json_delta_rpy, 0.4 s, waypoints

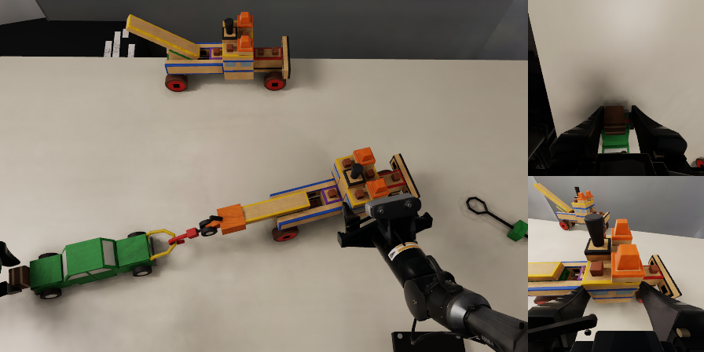R 317 -193 102, 83 21 -51, 23 -97 -3, 76. L 197 452 49, 7 -16 -99, 97 25 3, 45. Camera 9 5 865, 43 -1 -90, 0 -100 1

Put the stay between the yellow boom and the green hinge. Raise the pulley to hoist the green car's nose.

{"right": {"position": {"x": 0.0, "y": 4.0, "z": 0.0}, "rotation": {"roll": -1.2, "pitch": -0.5, "yaw": 1.9}, "grip": 0.78}, "left": {"position": {"x": -2.0, "y": -6.0, "z": 12.0}, "rotation": {"roll": -2.1, "pitch": 0.9, "yaw": 0.2}, "grip": 0.46}}
